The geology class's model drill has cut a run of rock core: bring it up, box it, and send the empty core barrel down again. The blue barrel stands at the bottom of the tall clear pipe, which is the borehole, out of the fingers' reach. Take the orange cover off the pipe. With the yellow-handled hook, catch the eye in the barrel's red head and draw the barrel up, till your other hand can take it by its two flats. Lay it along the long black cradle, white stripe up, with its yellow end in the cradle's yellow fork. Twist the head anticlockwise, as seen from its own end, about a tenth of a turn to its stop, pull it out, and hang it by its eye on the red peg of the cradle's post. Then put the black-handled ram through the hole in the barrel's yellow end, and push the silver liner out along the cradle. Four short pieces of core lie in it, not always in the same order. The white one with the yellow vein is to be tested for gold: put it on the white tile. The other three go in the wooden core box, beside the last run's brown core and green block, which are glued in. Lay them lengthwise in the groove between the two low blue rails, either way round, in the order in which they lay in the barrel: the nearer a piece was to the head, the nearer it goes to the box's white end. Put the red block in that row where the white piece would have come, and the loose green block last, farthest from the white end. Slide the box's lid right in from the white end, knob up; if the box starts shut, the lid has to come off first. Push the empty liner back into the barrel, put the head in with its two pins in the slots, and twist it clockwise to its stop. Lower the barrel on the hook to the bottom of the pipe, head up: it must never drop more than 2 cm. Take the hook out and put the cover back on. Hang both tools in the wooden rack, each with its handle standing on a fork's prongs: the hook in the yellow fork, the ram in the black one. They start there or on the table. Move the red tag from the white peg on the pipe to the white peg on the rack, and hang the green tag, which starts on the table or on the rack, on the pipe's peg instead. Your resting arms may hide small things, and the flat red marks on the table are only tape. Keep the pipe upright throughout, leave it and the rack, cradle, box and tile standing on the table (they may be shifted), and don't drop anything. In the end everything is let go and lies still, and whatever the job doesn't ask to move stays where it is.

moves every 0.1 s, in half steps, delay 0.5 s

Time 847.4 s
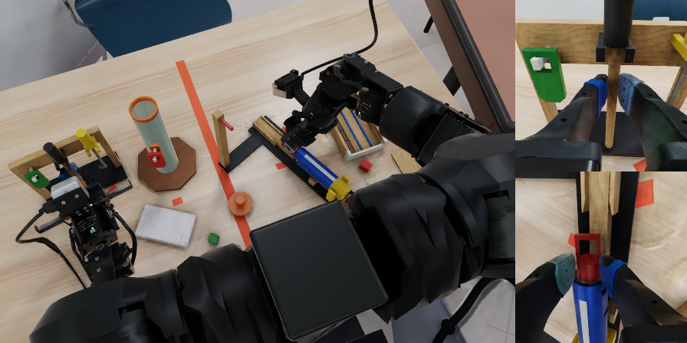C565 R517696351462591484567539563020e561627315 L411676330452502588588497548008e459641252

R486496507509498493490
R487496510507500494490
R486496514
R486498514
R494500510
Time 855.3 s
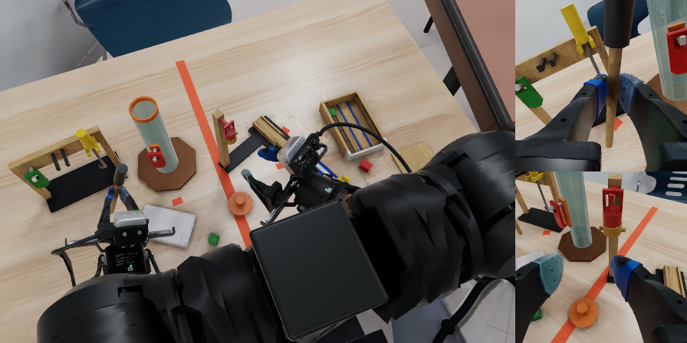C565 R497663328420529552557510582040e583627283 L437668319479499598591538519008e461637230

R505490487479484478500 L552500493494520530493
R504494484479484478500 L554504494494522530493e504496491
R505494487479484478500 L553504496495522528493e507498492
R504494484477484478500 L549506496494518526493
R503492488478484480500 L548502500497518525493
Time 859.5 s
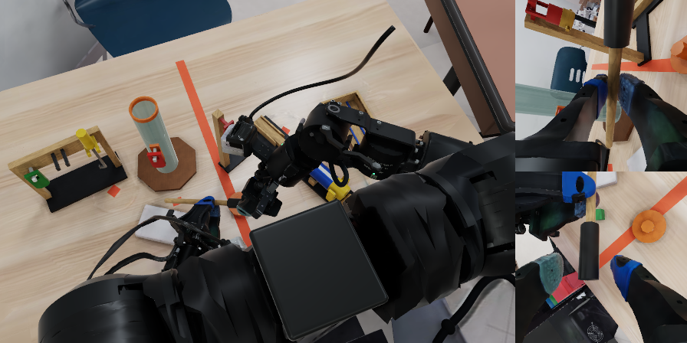C565 R495670313447583482535540585040e572630303 L479671319528523593535588468008e456633227

R500502500500500500476
R502502501500500500485
R500500500500500500485
R500500500500500500485
hold
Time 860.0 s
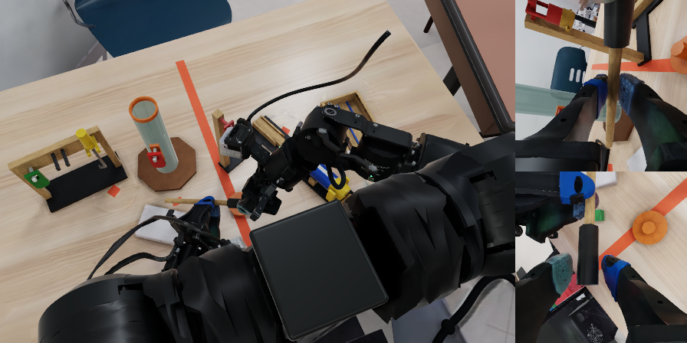C565 R494672313447583483535540585021e571630303 L479671318528523593535588468008e456633227

hold
hold
hold
L501500503500500500514
L502500501
L500500500498500499496
L500500500498498499489
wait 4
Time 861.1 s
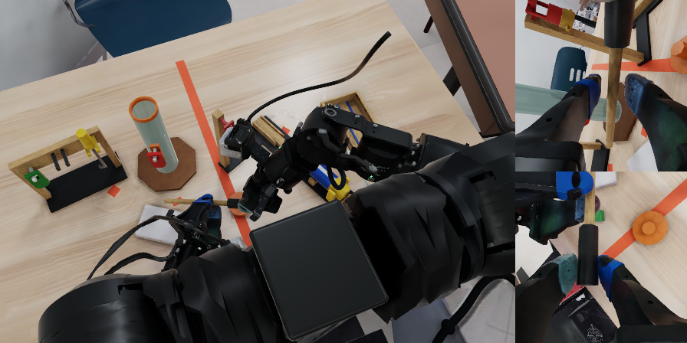C565 R494672313447583483535540585017e571630303 L479671319528523593535588468017e456633227

L498500499499500502513
L498500499500500500513
L502502501500500500507
L501502498
hold
hold
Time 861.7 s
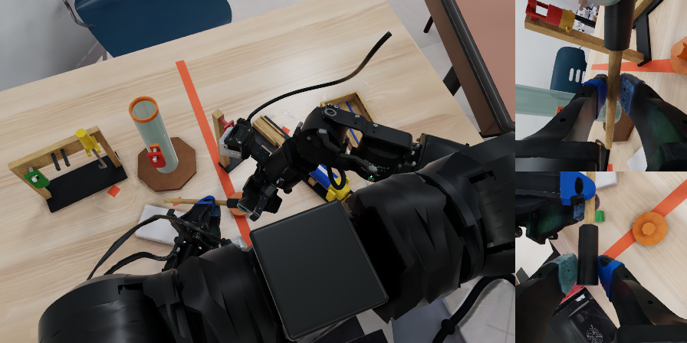C565 R494672313447583483535540585017e571630303 L479671319527523593535588468011e456633227

L500502500500502500508
L500502500500502500508
L500500500500500500505
hold
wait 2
R527502496506504502490 L493494480
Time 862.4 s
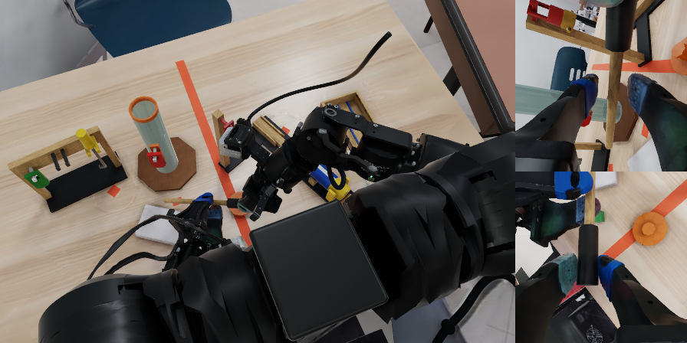C565 R494672313447583483535540585017e572630302 L480671319528523593535588468026e456633226

R552506493510508502490 L487490458
R571510485513512501490 L485492451
R568508482513512505490 L489492459
R569512478512510503490 L489490463
R568510480512512503490 L494494478
R568510480512512503490 L499498493
R571512479513510501490
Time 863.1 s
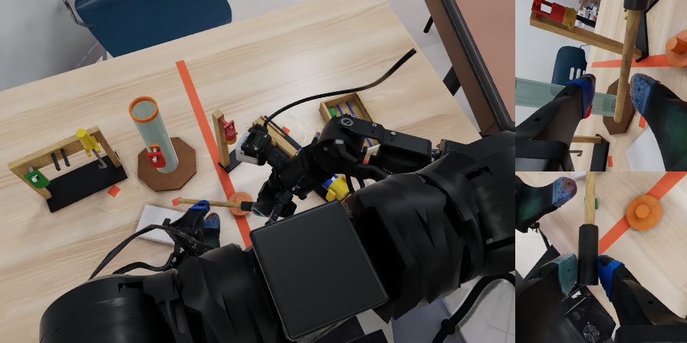C565 R501673312446583489538536585017e579626299 L478670313528523593535588468029e455631223

R570512481513512501490
R572514482513512501490 Le513502494
R574516482513510501490 Le514502493
R551514486507506499490
R551514482505506498490
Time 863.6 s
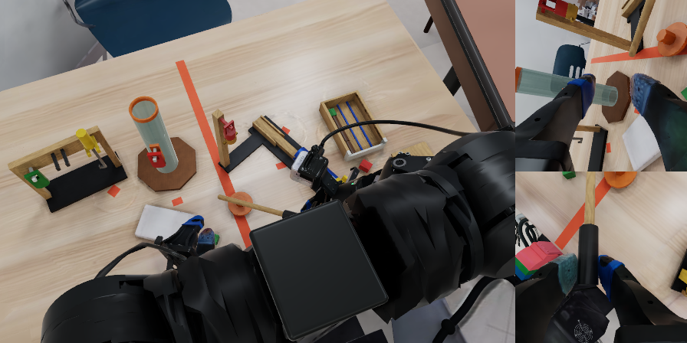C565 R518676308442581505546528584017e594611293 L477669308528524593535588467029e453627219

R559512483512510503490
R575518474511510500490
R551512482505506498490
R550512483507506499490
R560510485512510503490
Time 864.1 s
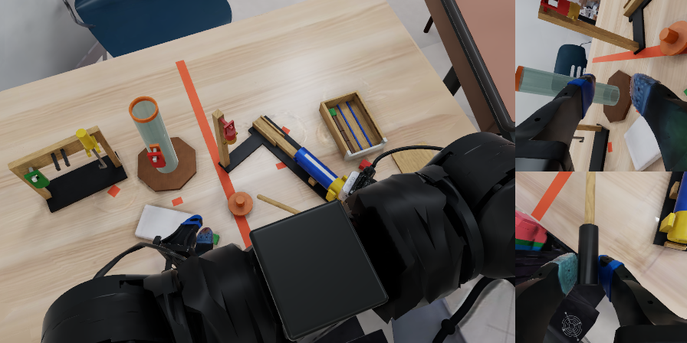C565 R533678304441578519553520582017e599597293 L476669308528523593535588468029e454627219

R578518478512512498490
R574516478513512501490
R574516476513512501490 Le512502496
R572516475511512500490 Le513502494
R572520477510512502490e504518448
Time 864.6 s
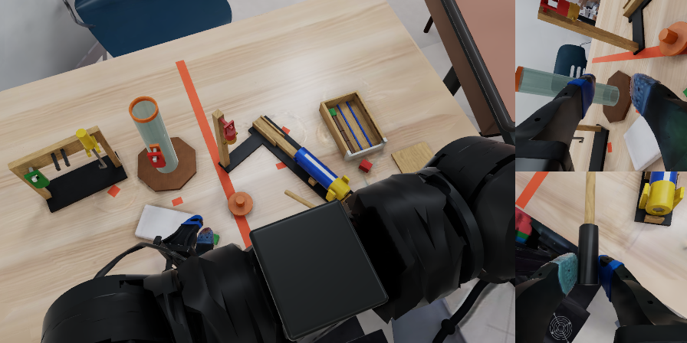C565 R546679301440574532559514579017e599595293 L476669308528523593535588468029e454627218

R571522479512512503490e499524439
R568520486513512499490
R537538493507506499490
R510548502
R499546508
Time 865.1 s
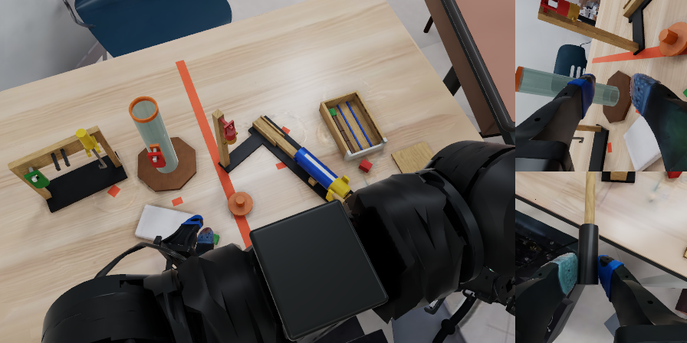C565 R564683296443568547568506573017e600598287 L476669308528523593535588468029e456627218

R500534504
R494520509
R487510512
R482506512
R483506510
